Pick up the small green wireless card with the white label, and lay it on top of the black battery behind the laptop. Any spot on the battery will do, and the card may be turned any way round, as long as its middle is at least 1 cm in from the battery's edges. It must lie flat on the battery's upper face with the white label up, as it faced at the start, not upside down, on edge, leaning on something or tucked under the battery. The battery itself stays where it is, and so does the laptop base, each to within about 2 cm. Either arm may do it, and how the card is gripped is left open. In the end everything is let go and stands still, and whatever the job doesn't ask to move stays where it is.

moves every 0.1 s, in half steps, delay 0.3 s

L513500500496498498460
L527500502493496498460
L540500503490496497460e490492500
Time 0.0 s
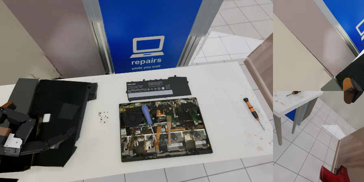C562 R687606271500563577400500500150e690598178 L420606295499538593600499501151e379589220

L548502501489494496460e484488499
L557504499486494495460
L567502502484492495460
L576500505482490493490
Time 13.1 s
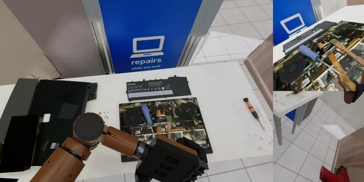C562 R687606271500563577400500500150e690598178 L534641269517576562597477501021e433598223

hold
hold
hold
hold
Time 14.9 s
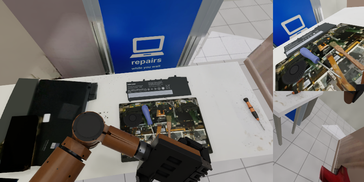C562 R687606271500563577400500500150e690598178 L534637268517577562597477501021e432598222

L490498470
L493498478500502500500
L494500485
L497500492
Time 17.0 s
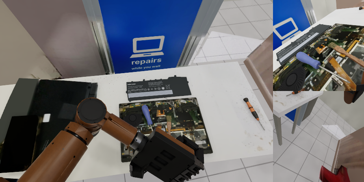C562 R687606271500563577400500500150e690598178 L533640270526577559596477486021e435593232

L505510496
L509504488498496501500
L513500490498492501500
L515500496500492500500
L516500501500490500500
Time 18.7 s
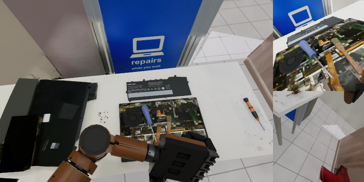C562 R687606271500563577400500500150e690598178 L539642272503580560594478525021e437600214

L502502506493480500500e491504484
L500502503493482498500
L501500502495484496500
L501502502493484498500
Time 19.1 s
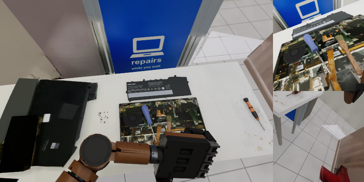C562 R687606271500563577400500500150e690598178 L540642273495584555589479540021e437601209

L501502504494484499500e493502488
L501500502496488498500e486502498
L500500500496488498500
L500502503493482498500
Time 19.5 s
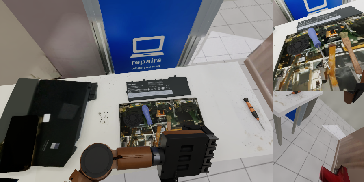C562 R687606271500563577400500500150e690598178 L540642274489586549582480553021e438601203

L500502503495482496500
L498500501496488498500e488502497
L498500501495486496500e483502500
L498502504496482495500
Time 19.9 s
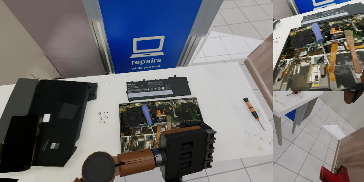C562 R687606271500563577400500500150e690598178 L540642275486588545575480563021e437601201

L501502502495482496500
L500500500496488498500
Le486502511
Le483502518
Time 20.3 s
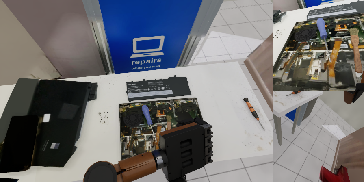C562 R687606271500563577400500500150e690598178 L540642276483590540566481573021e437602198

hold
hold
hold
hold
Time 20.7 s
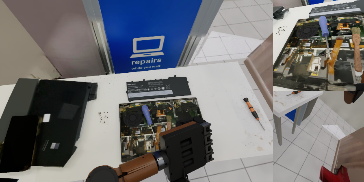C562 R687606271500563577400500500150e690598178 L540642276482590539565481574021e436602198

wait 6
L500494500
L500486500
L500478497496510495500
L501474492493520490500e465502549
L502484483490524487500e466500548
L504494472489528486500
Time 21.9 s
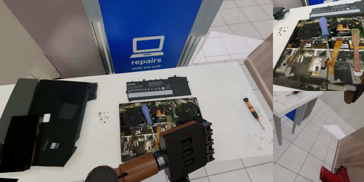C562 R687606271500563577400500500150e690598178 L540639275485592538567481572021e434602200

L504498472489526486500
L503502475490522487500
L503502480491516492500
L502502486494512495500
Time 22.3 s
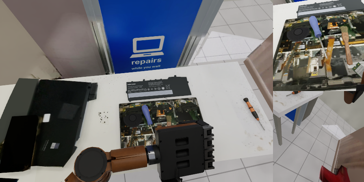C562 R687606271500563577400500500150e690598178 L541637269503595531578478558021e430602208

L501500494498508497500
hold
hold
hold
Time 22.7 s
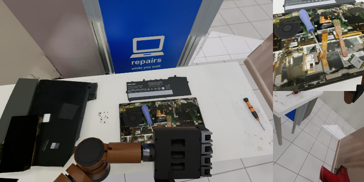C562 R687606271500563577400500500150e690598178 L541637266510596526583477551021e430601212

hold
L501500504500498500500
L503502510
L503502518499496498500
L504502525500494497500
L505508524500494500500
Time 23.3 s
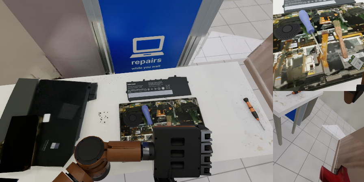C562 R687606271500563577400500500150e690598178 L541638267510596526582477552021e430601213

L504512519500494500500
L503512510
L501514502500496500500
L500508500
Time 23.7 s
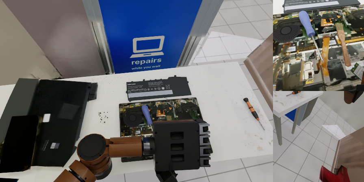C562 R687606271500563577400500500150e690598178 L542639272510596527580476556021e433600213

hold
hold
hold
L502504499497502500500
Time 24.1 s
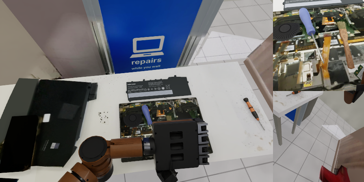C562 R687606271500563577400500500150e690598178 L542641273509596528579476557021e434600212

L502510499
L502510499
L502504499504500505500
L502500499509500508500
L500498497517500512500
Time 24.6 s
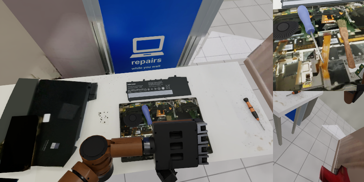C562 R687606271500563577400500500150e690598178 L543643272510596526579476557021e434600213

L502500496520500517500
L504500495522500519500
L504498495523500518500
L499498498513502510500
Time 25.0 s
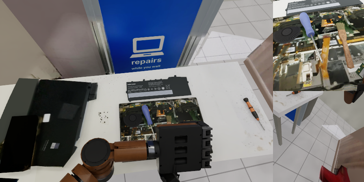C562 R687606271500563577400500500150e690598178 L543642272500593537581478554021e433601212

L496500501
L495500504
L497500502
L497500502
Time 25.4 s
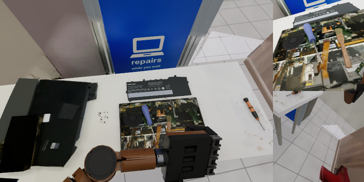C562 R687606271500563577400500500150e690598178 L543642272493588546583480552021e431601212

L495500504
L495500504
L497500502
L497500502
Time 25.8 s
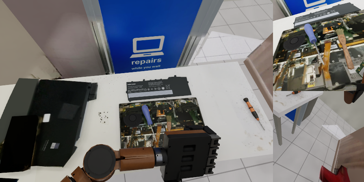C562 R687606271500563577400500500150e690598178 L542642272493588546583480552021e431601212

L495500504
L495502504
L497502502
L498500501
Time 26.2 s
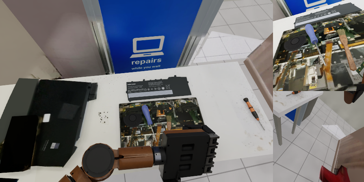C562 R687606271500563577400500500150e690598178 L541642273493588546583480552021e430601213

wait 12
L502494499
L503486498
L501478494491502502500
L500474490482504503500
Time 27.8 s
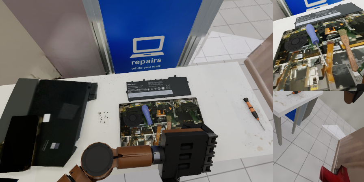C562 R687606271500563577400500500150e690598178 L541642273493588546583480552021e430600214

L495484486482506503500
L490494480482506503500
L490500483484506502500
L490502487488504501500
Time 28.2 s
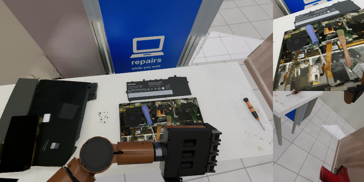C562 R687606271500563577400500500150e690598178 L541637270492593536585487551021e428599218

L495500494
hold
hold
hold
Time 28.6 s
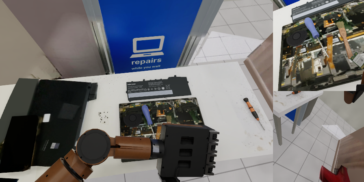C562 R687606271500563577400500500150e690598178 L539637267492596527586493550021e427598222

L498500507500502500513
L495500514500504500513
L491498522500506500500
L488498527500506500500
L488506527501506502500
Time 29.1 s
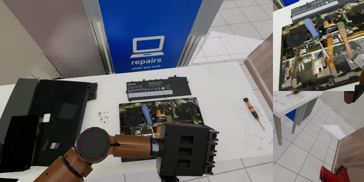C562 R687606271500563577400500500150e690598178 L539637268492596527587493549035e427598223

L490512523501508502500
L496512511
L500514503
L500510500
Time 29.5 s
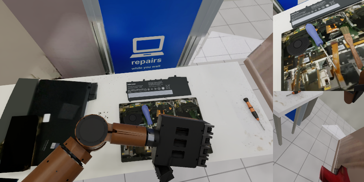C562 R687606271500563577400500500150e690598178 L536639274493596528590493543034e428596227

hold
hold
hold
L502502499
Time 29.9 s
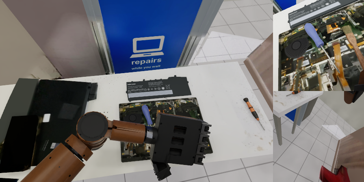C562 R687606271500563577400500500150e690598178 L536641274493596528590493543034e429596228

L502504499
L500504500
L499504498
hold
L500502500499498498500
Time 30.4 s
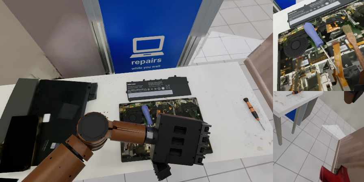C562 R687606271500563577400500500150e690598178 L536641274493596528590493543034e429596228

L500504500
L502506499
L502506499
hold
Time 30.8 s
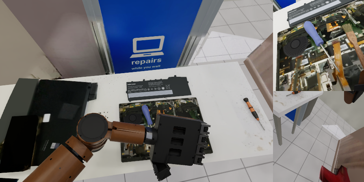C562 R687606271500563577400500500150e690598178 L536642274494596528590493544034e429596227

hold
hold
hold
hold
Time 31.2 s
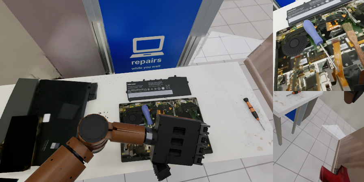C562 R687606271500563577400500500150e690598178 L536642274494596528590493544034e430596227

L500500500498500501489
L500502500498500501489
hold
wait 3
L500492500
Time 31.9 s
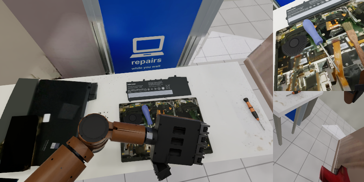C562 R687606271500563577400500500150e690598178 L536643274493596527590494544023e430596227

L500484500
L499476496
L498470491
L498472484
L498476477
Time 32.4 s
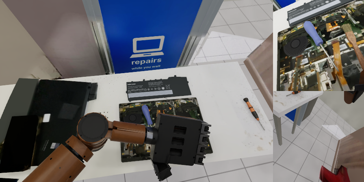C562 R687606271500563577400500500150e690598178 L536639273493596527590494544023e428596228

L497484480
L499488486
L500494493
hold
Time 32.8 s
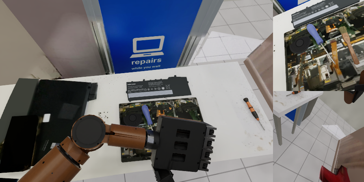C562 R687606271500563577400500500150e690598178 L536634269494596527590494544023e426596227

hold
hold
L496498511502498499500
L491496522502494499500
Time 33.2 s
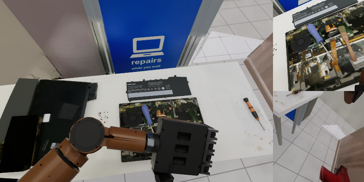C562 R687606271500563577400500500150e690598178 L536633268493596527590494544023e425596227

L487496532500492500500
L485496539502490499500
L481494547502488499500
L477494552502486499500
L475496559502484499500
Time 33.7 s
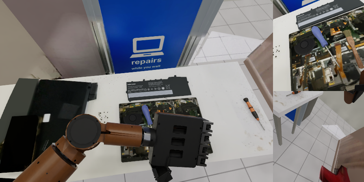C562 R687606271500563577400500500150e690598178 L533632275493596528587492549023e424596228

L474498562502484499500
L472498569502484499500
L470500570502482499500
L471500572503482498500
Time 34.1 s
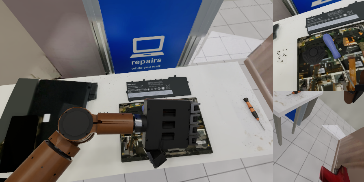C562 R687606271500563577400500500150e690598178 L527631290490595528579491560023e422596229

L470502573502482499500
L471504572502480499500
L471504572503482498500e522500503
L472504566502484499500
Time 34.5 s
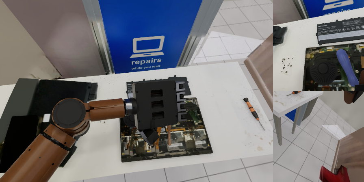C562 R687606271500563577400500500150e690598178 L521632304487595528571489569023e423595231

L475504564502482499500
L477504560502484499500
L478506554500486497500
L482510549500490497500
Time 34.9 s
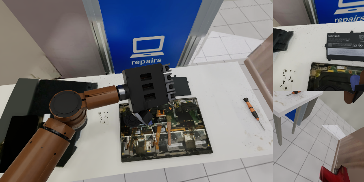C562 R687606271500563577400500500150e690598178 L515633319484595528561487578023e427595232

L484512542
L491518527
L495526514
L499526506
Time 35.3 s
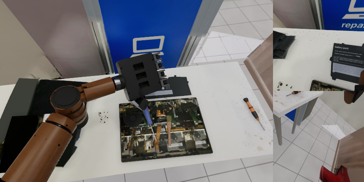C562 R687606271500563577400500500150e690598178 L510635330483595528555486582023e430593235

L501522502
L502516499
L502512499
L500508500
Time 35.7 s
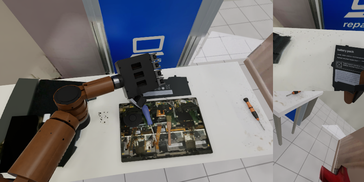C562 R687606271500563577400500500150e690598178 L509641332483595528555486582023e433592237

L500504500
hold
hold
hold
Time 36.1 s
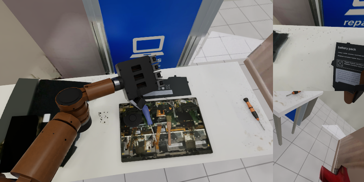C562 R687606271500563577400500500150e690598178 L509643332483595527555486583023e434592237

hold
L502498499500498500520
L500496500500498500520
L500498500500500500505
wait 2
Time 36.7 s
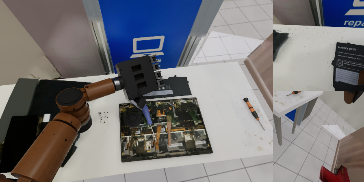C562 R687606271500563577400500500150e690598178 L510642332483595527554486583043e434592237

hold
L500490500
L500478500
L499464496
L501454492
L506456478
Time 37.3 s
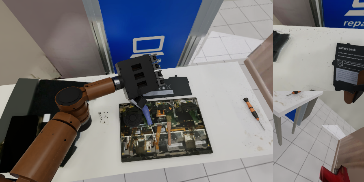C562 R687606271500563577400500500150e690598178 L510638332483595527554486583043e432592236

L509458466
L509466463
L509470463
L507478470
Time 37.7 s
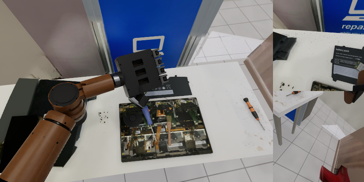C562 R687606271500563577400500500150e690598178 L512629326484595527554486583043e427594234

L506484478
L503492490
hold
hold
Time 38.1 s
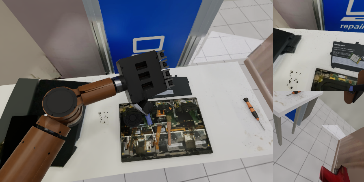C562 R687606271500563577400500500150e690598178 L513624320483595527554486583043e424595232

hold
hold
hold
hold
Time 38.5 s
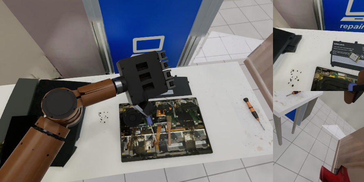C562 R687606271500563577400500500150e690598178 L513624320483595527554486583043e423595232

hold
hold
hold
hold
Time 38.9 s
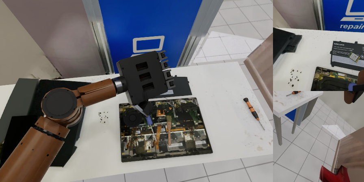C562 R687606271500563577400500500150e690598178 L513624320483595527554486583043e423595232

hold
hold
hold
hold
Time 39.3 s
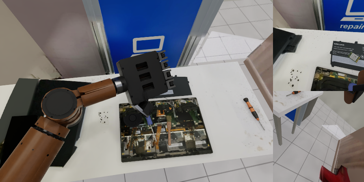C562 R687606271500563577400500500150e690598178 L513624320483595527554486583043e423595232

done
